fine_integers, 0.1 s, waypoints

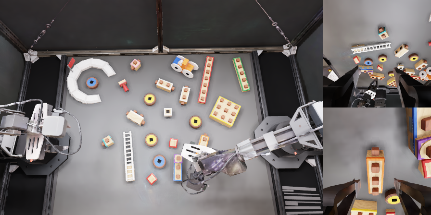R -31 -146 57, 25 -7 -96, 34 94 1, 56. L -5 287 243, -2 -44 -90, 100 -3 0, 55. Camera -146 0 925, 31 0 -95, -3 -100 -1
-3109,-14592,5728,4926,28344,-444,5620,-516,28723,24275,19962,19436,-4723,5540

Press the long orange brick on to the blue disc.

-3115,-14796,5929,4876,28396,-393,5620,-212,28786,24064,19855,19593,-4609,5618
